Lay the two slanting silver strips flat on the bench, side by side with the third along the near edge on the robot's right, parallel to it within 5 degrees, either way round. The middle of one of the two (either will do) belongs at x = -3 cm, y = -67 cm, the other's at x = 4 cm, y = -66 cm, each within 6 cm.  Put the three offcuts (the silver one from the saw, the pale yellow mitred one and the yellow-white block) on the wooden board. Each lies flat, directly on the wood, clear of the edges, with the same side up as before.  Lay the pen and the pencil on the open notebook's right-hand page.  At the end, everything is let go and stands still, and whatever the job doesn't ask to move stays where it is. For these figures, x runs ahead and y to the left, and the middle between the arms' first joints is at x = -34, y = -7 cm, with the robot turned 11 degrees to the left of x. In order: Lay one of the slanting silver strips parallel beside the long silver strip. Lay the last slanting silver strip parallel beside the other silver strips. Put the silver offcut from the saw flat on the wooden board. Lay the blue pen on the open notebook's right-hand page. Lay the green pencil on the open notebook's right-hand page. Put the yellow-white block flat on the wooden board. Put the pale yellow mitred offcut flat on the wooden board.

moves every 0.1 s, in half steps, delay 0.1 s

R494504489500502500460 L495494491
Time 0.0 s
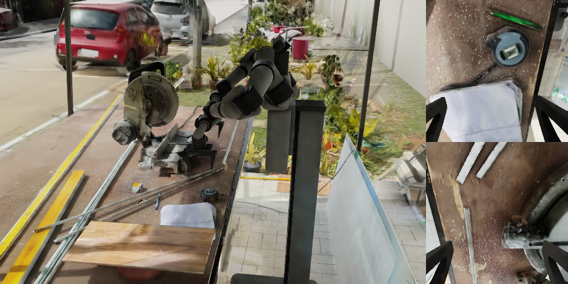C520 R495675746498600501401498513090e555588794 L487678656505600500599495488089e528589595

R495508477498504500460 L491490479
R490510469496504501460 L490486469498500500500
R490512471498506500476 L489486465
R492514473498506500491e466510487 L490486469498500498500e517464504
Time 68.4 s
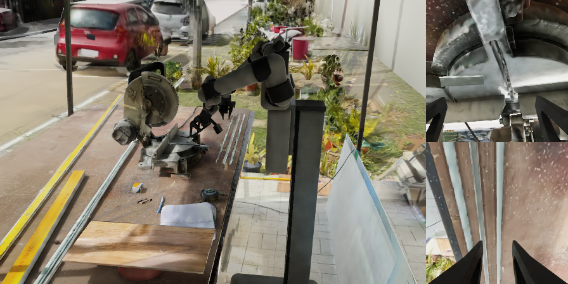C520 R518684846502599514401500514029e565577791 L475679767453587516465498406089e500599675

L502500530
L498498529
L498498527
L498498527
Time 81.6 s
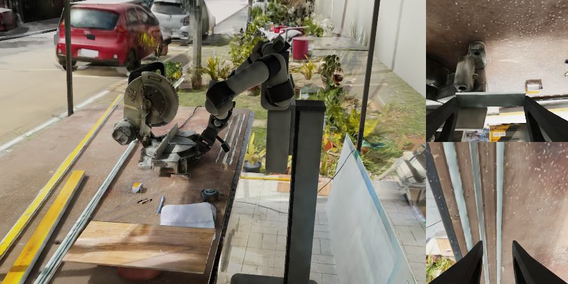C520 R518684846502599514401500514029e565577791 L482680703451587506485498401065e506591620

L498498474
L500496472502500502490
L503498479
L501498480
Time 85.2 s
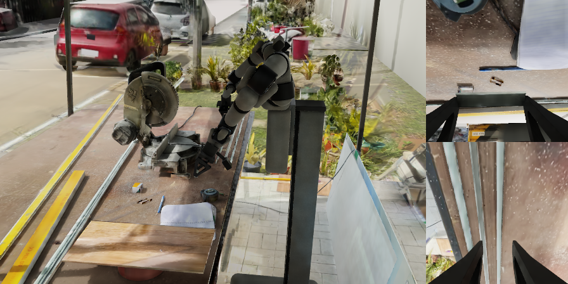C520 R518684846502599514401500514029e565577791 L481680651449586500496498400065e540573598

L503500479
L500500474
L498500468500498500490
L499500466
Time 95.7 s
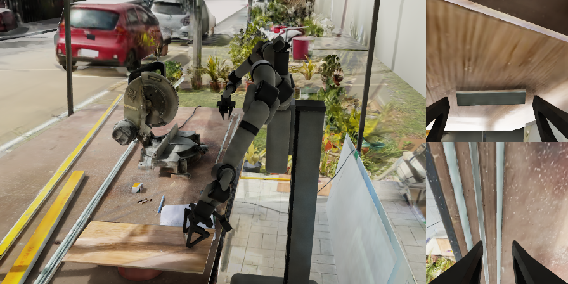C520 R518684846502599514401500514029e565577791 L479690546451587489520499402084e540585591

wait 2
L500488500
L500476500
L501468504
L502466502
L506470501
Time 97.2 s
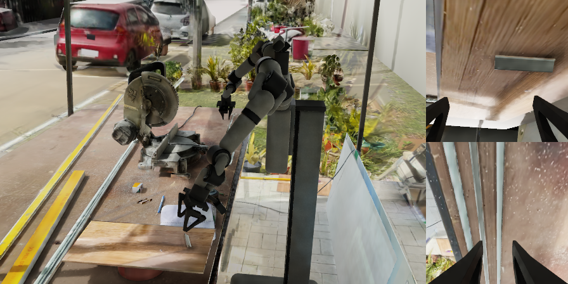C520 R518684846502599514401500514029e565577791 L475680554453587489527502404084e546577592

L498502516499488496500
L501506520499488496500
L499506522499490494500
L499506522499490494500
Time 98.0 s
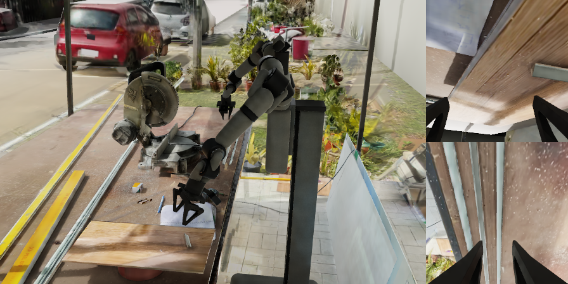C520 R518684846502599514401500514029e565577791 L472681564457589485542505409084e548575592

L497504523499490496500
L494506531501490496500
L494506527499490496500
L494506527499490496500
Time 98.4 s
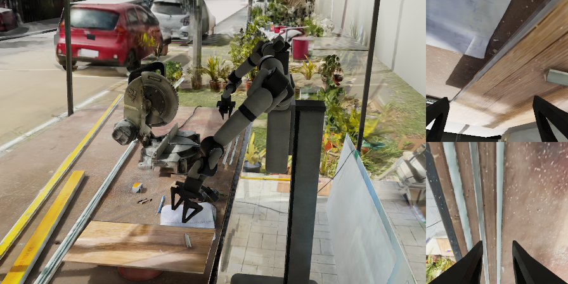C520 R518684846502599514401500514029e565577791 L471682569459590484547505412084e547575592

L494506527499490496500
L494506527499488494500
L495504521497492496500
L493504523500494498500
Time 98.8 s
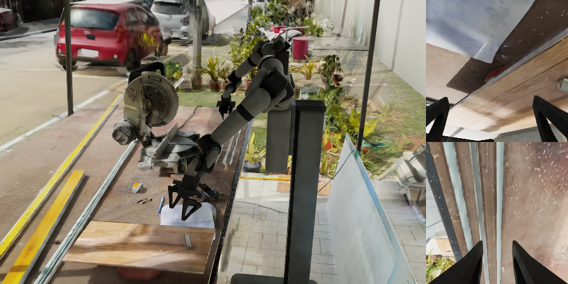C520 R518684846502599514401500514029e565577791 L469683573462591482553505416084e547575593

L493502523499490496500
L494504527499490494500
L490502530499492496500
L490502528500490498500
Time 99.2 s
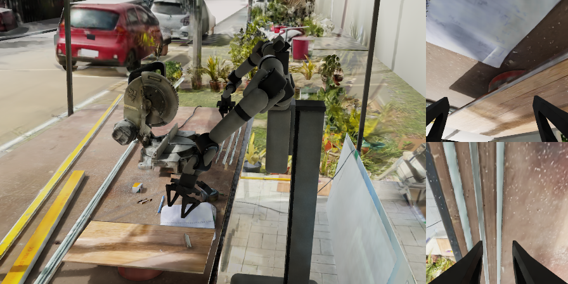C520 R518684846502599514401500514029e565577791 L468683579465592481559506419084e545575593

L492500527500490498500
L492500529499492496500
L493500523499494496500
L491500523499492496500
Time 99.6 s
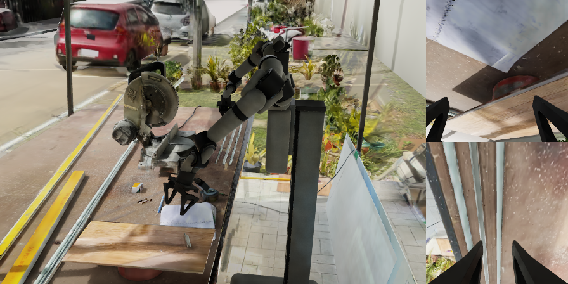C520 R518684846502599514401500514029e565577791 L466684584467592480564506423084e544576593

L491500525499492496500
L490500532499492496500
L490500530499492496500
L492500529499492496500
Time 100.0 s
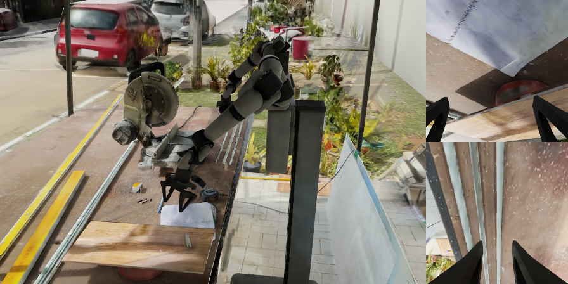C520 R518684846502599514401500514029e565577791 L464684588469593479568506427084e543576593

L492498529500492498500
L492500531499492496500
L495500523499492496500
L493498525499494496500
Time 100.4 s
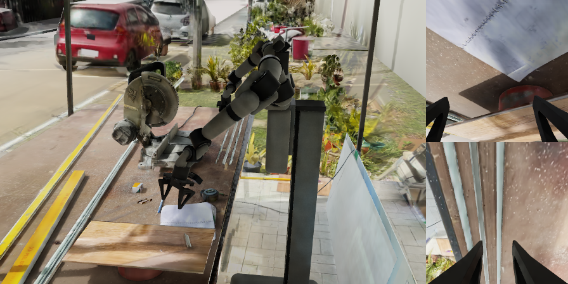C520 R518684846502599514401500514029e565577791 L462684594471593478573506431084e541577594

L494498527499492496500
L492498531501492496500
L492498533501492496500e492512497
L494500529499492496500e492512497
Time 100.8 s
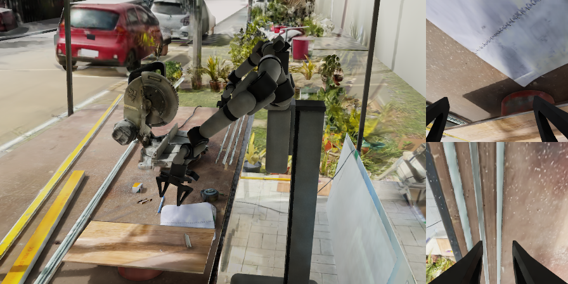C520 R518684846502599514401500514029e565577791 L460684600473594478577507436084e538578594

L502506526499490494500
L509512521499490492500
L503506522499494494500
L502506528501494494500
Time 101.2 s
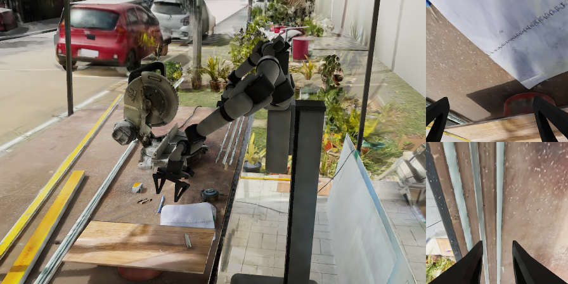C520 R518684846502599514401500514029e565577791 L457684605475594477581507441084e536580594

L500506526501492494500
L496504533501492494500
L497504535501490494500
L498504533501490494500
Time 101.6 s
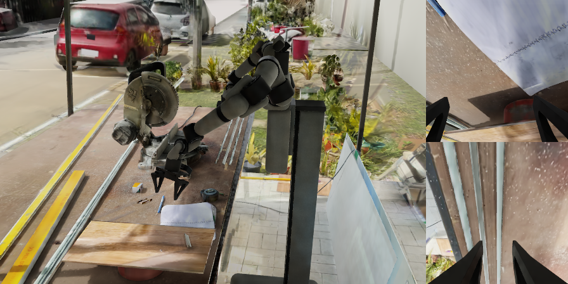C520 R518684846502599514401500514029e565577791 L456684610478595477584507447084e533581595

L498506533501492494500
L498506533501492494500
L500504526501494496500
L500506526501494496500
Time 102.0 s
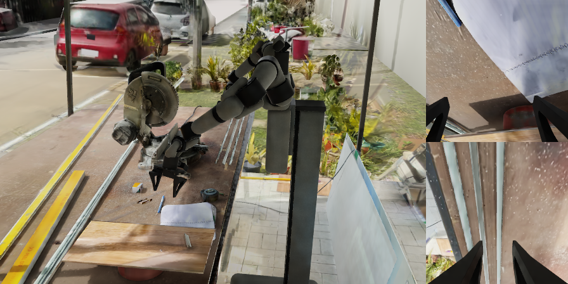C520 R518684846502599514401500514029e565577791 L454685615480596478588507452084e530583596

L500508526501492494500
L500510530501490494500
L498512529501490494500
L500512528501490494500
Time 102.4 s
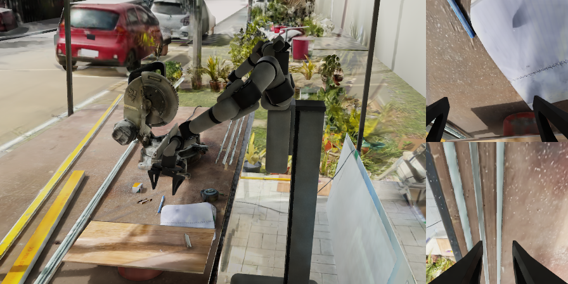C520 R518684846502599514401500514029e565577791 L453686620482596478590507457084e527585598

L498512527501490494500
L497512525501490494500
L500508518499492494500
L502512518499492494500
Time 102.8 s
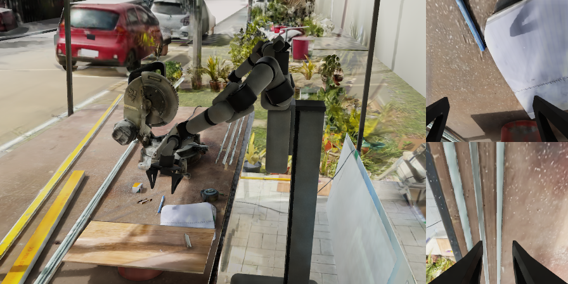C520 R518684846502599514401500514029e565577791 L451688626485597479593507464084e523589600

L501514520501490494500
L499518522501490492500
L499518524501490492500
L499518524501488494500
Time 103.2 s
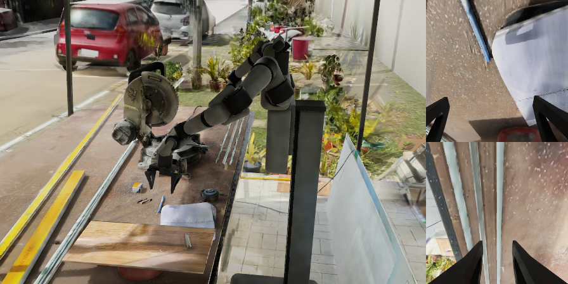C520 R518684846502599514401500514029e565577791 L449690631488597479595505470084e519592602

L502518526501490494500
L501516524501490494500
L500514518501492494500
L502514516501494494500
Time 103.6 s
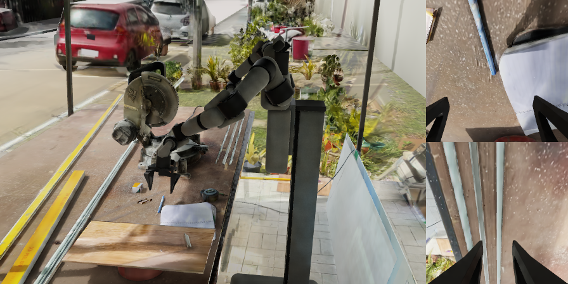C520 R518684846502599514401500514029e565577791 L448693635490598480597505477084e516596605

L504514512501492494500
L504514514501492494500
L504514514501494494500
L504512512499494494500
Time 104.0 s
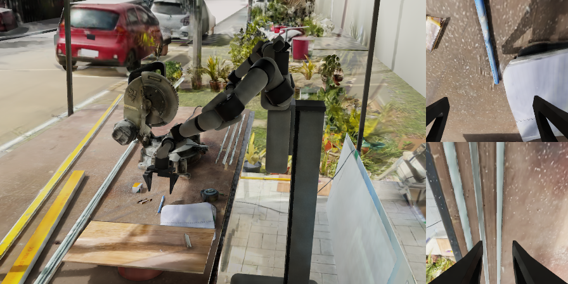C520 R518684846502599514401500514029e565577791 L447695638492598481598504481084e514599606

L505512509499494494500
L503510510501496494500
L505508509501496494500
L505508507499496496500
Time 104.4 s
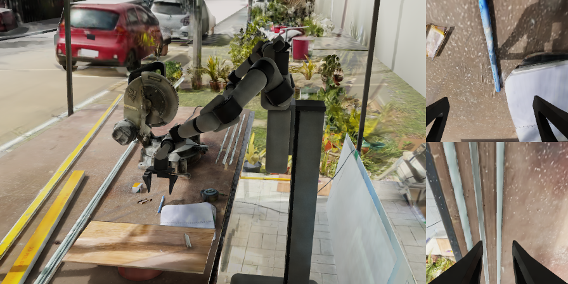C520 R518684846502599514401500514029e565577791 L446697640493598481599504484084e512601608

L505508507499496496500
L505508507501496494500
L503506506501496496500
L505508505499496496500
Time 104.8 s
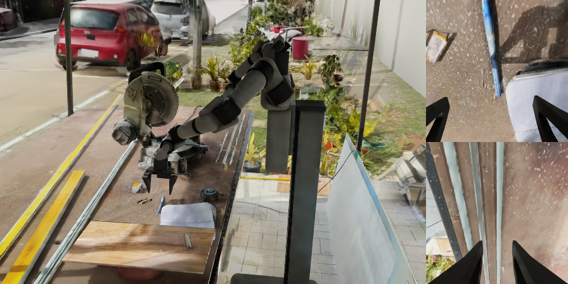C520 R518684846502599514401500514029e565577791 L446698642494598482599503486084e511602609

L505510507499496494500
L503508508501496496500
L503506508501496496500
L505508505499496496500
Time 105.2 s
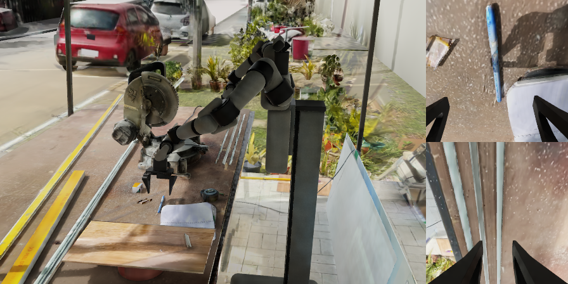C520 R518684846502599514401500514029e565577791 L445700643495598482599503489084e510604611

L503508508
L505504505
L504500501
L504500497
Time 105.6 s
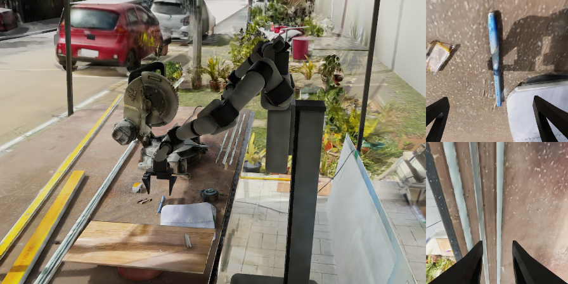C520 R518684846502599514401500514029e565577791 L445701644496598482599502490084e509605612

L504500499
L504500499
L504500499
hold
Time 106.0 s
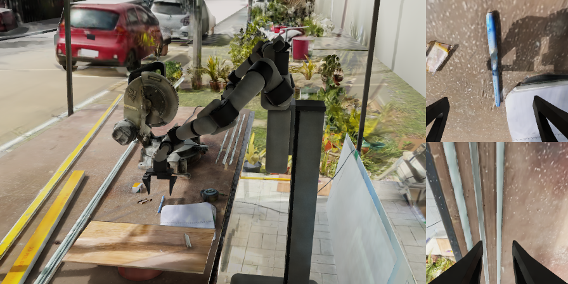C520 R518684846502599514401500514029e565577791 L446701644497598482600501490084e509605612

hold
hold
hold
L500508502500496500460
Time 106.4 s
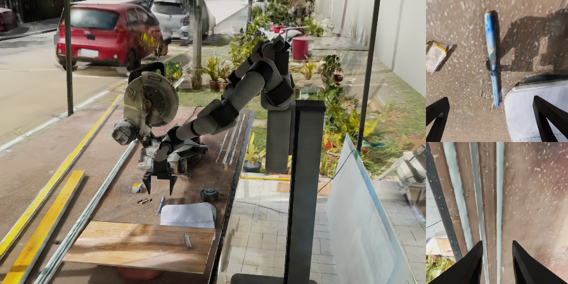C520 R518684846502599514401500514029e565577791 L446701644498598482600501490084e509605612

L503516506500494500460
L505522509502496498462
L506520511502496500482
L501516508
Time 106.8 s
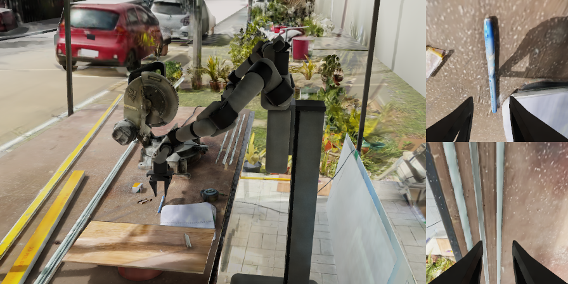C520 R518684846502599514401500514029e565577791 L447704645499598482600500494034e508607613

L501516510500498502500
L499512508
L495510505
L492510501501500504500
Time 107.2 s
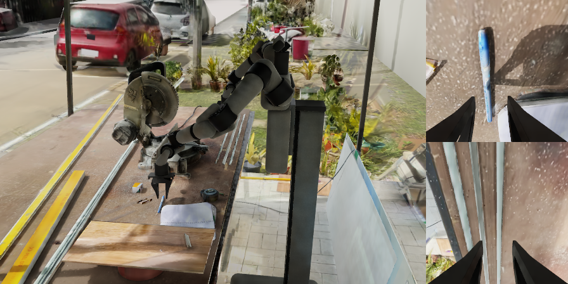C520 R518684846502599514401500514029e565577791 L448706646501598482600498496032e508610614

L494512501
L494510503
L493510505
L492510503
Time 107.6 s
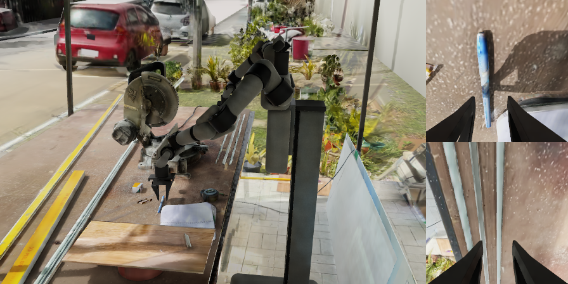C520 R518684846502599514401500514029e565577791 L448708646502598482600498497032e508611615

L492508503
L492508503
L490510503
L492510503
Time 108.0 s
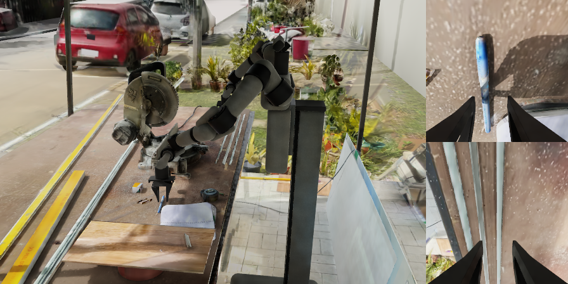C520 R518684846502599514401500514029e565577791 L448710646502598482600498497032e508612615

L492510503
L492510503
L490504503
L492502503
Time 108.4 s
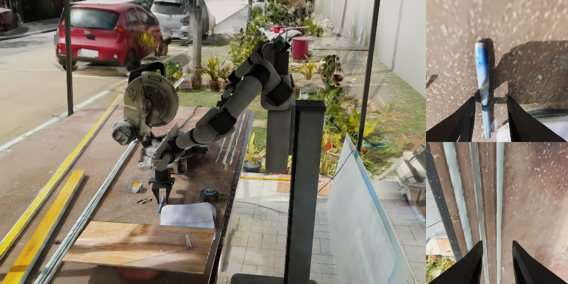C520 R518684846502599514401500514029e565577791 L448712647502598482600498497032e508613616

L492500503
L490498501
L490500501
L490500501
L494500501
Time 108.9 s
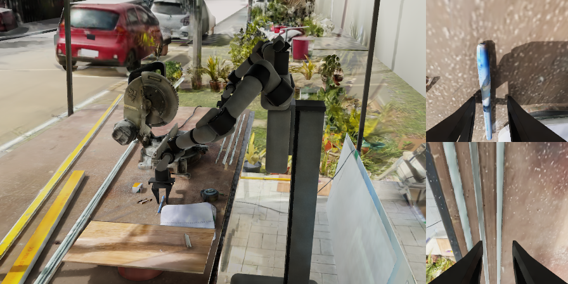C520 R518684846502599514401500514029e565577791 L448712647500598482600499497032e508614616

hold
hold
hold
L500500502500498500468
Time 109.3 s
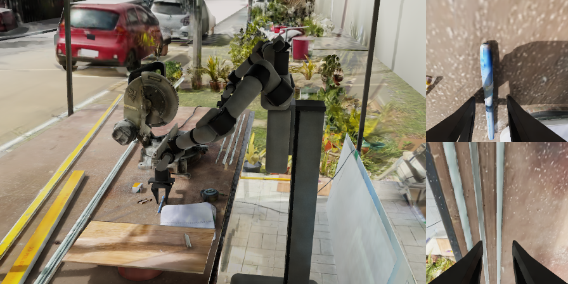C520 R518684846502599514401500514029e565577791 L447712647499598482600500496032e508614616

L500500500500498500467
L500500500500498500482
L502500498500500500494
L502500498500500500493
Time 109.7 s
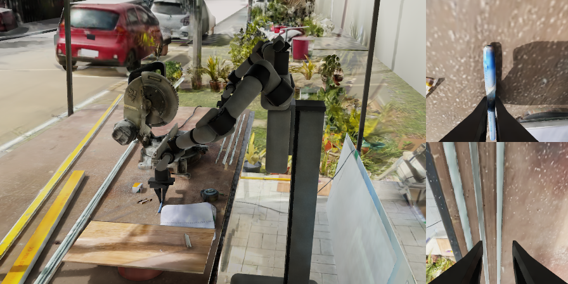C520 R518684846502599514401500514029e565577791 L447712647499598483600500496007e507614616

L502500498500500500493
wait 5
L500488498
L502476498
L502468498
L504468497
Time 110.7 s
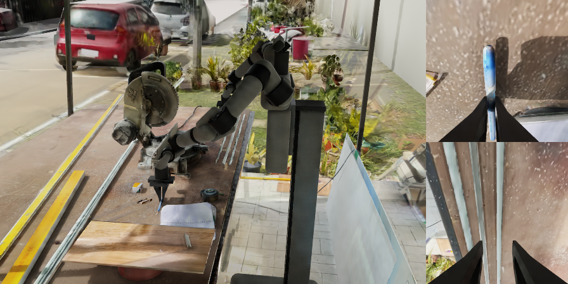C520 R518684846502599514401500514029e565577791 L447710647498598483600501496007e508613615

L508468497
L512470496
L512470496499498494493
L517474492499502494493
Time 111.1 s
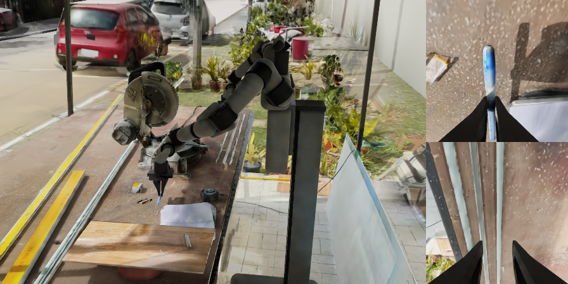C520 R518684846502599514401500514029e565577791 L446704647496598483600503495008e508608613

L523476491499508496493
L524478487499512494493
L517484492499508494493
L519486489499520496493
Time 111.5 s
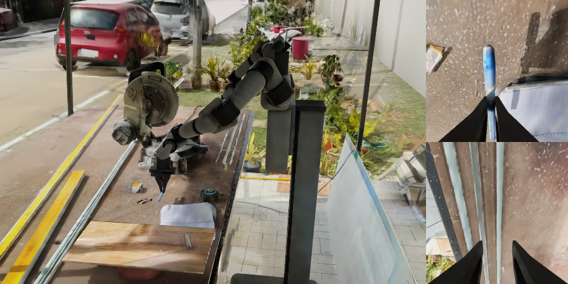C520 R518684846502599514401500514029e565577791 L449699645496598483599502490008e511603610

L527488490499534496493
L530490480497538496493
L523490475498536500493
L514492482498522500493
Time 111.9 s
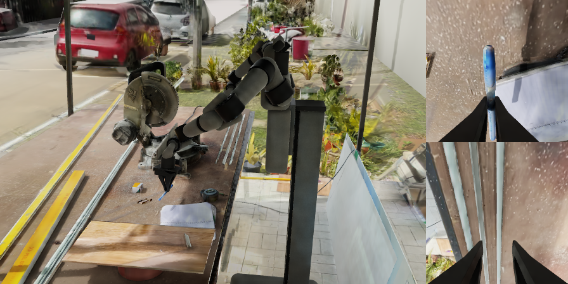C520 R518684846502599514401500514029e565577791 L454697644495599484595500468008e514598606

L514496484498520500493
L518496487500530500493
L520498485500526500493
L520498481498524500493
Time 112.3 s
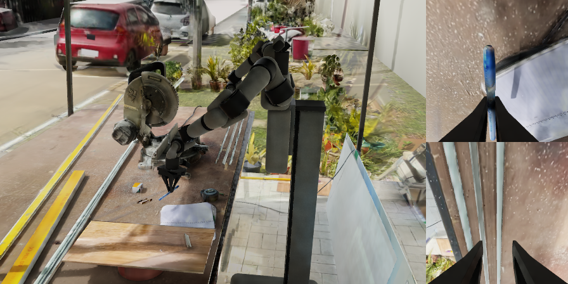C520 R518684846502599514401500514029e565577791 L457697642492599485588500453008e518595603

L520496485500530502493
L520496487500526500493
L520498481498524500493
L520496485498530502493
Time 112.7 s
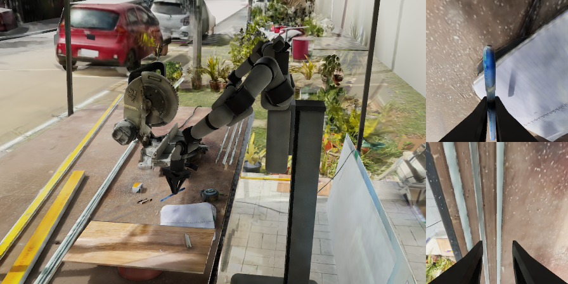C520 R518684846502599514401500514029e565577791 L462697638489599486577500436008e522591600

L520498485500526500493
L518498483500524500493
L520498483498528502493
L522500483498526500493
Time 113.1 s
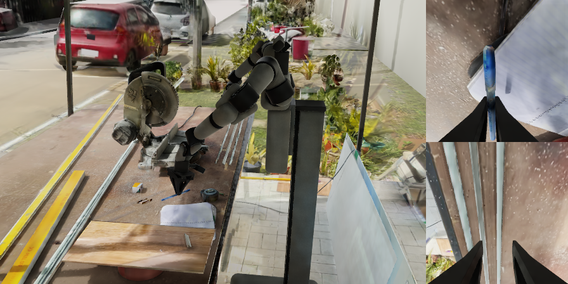C520 R518684846502599514401500514029e565577791 L465696636487599489565500424008e525588599

L522498485500526498493
L518496485500530500493
L518498481498524500493
L522500481498524500493
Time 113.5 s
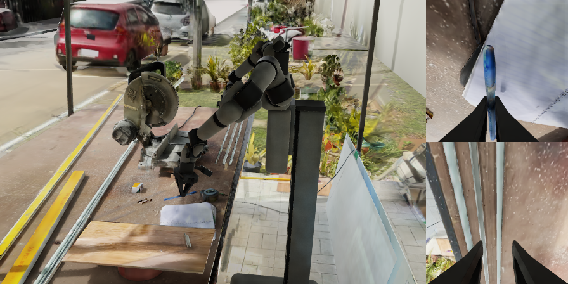C520 R518684846502599514401500514029e565577791 L470697633485599492546500411008e529586597

L522500483498530502493
L520502481498526500493
L518504485500526500493
L514504486500530500493
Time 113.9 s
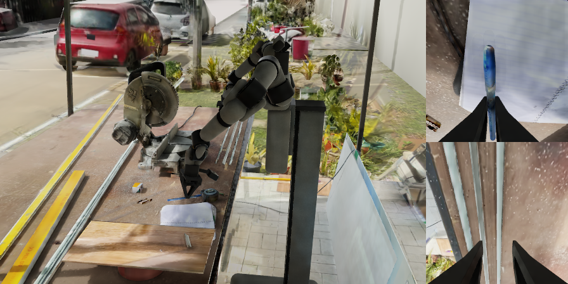C520 R518684846502599514401500514029e565577791 L474697631483598495528500404008e531584596

L513506480498522498493
L507508481498514500493
L506512487498512500493
L508516485498512500493
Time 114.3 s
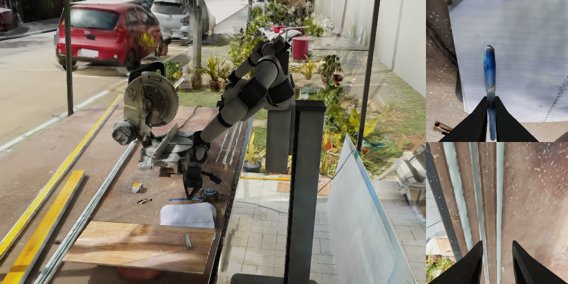C520 R518684846502599514401500514029e565577791 L476698629482598498514500401008e532583596

L509516489498510500493
L509514493498508498493
L505512493
L499512496
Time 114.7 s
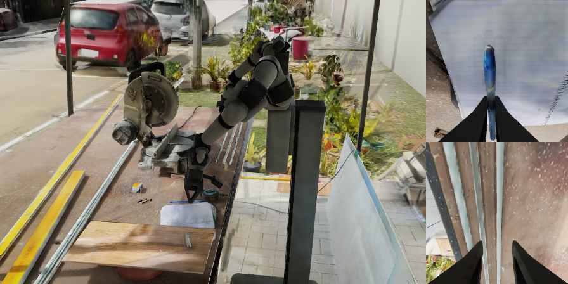C520 R518684846502599514401500514029e565577791 L477700627482598498508500400008e532584596

L500514500
L498514500
L496512499
L495512497
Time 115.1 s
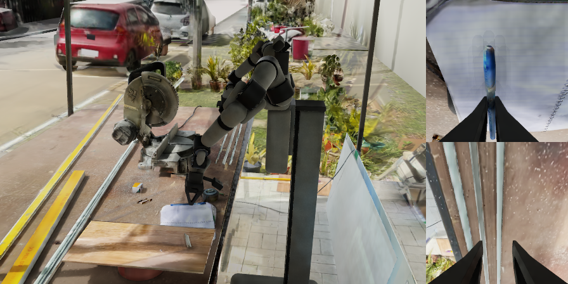C520 R518684846502599514401500514029e565577791 L478703627483599498508499400007e531585596

L494510501
L492510501
L492510501
L492510499
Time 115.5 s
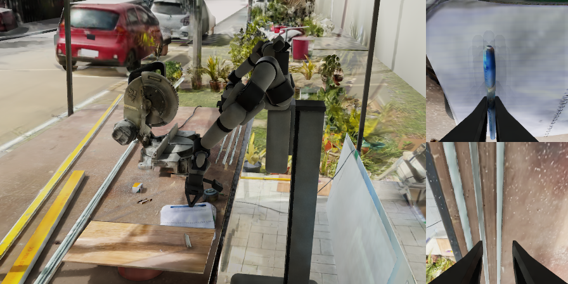C520 R518684846502599514401500514029e565577791 L478705627483599498508499400007e530587597

L492510499
L490510499
L492506501
L494502501
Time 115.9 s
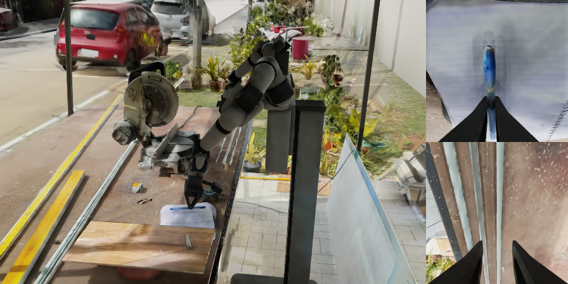C520 R518684846502599514401500514029e565577791 L477706626483599498508499400008e529588597

L494500501
L494500501
L494500501
L496500499
hold
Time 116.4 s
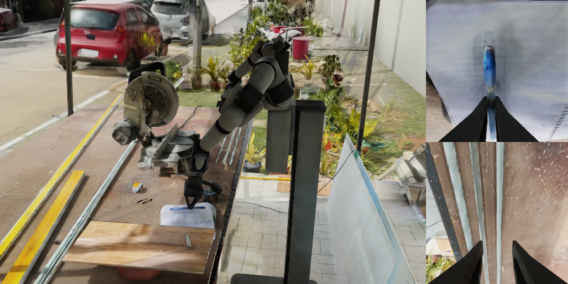C520 R518684846502599514401500514029e565577791 L477707626483598498507499400008e528588597

hold
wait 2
L500500500500500500515
L500500500500500500515
L500500500500500500512
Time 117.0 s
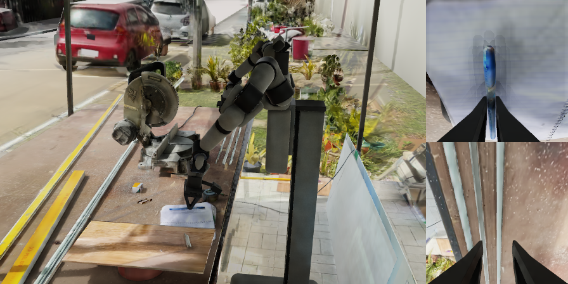C520 R518684846502599514401500514029e565577791 L477707626483598498507499400014e528588597

hold
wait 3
L500490500
L500478500
L500470502
